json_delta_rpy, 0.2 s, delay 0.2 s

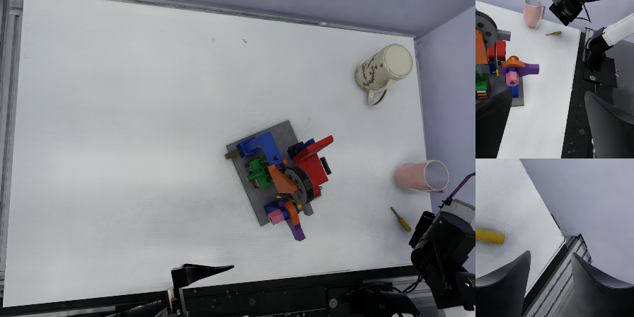R 159 -470 99, 22 -83 -51, -47 -55 69, 42. L 142 108 277, 21 -98 5, -96 -19 19, 76. Camera 297 199 700, 12 -23 -97, -2 -97 23

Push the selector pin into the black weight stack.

{"right": {"position": {"x": 0.8, "y": 1.4, "z": -6.4}, "rotation": {"roll": 5.0, "pitch": -2.7, "yaw": -5.5}, "grip": 0.52}}
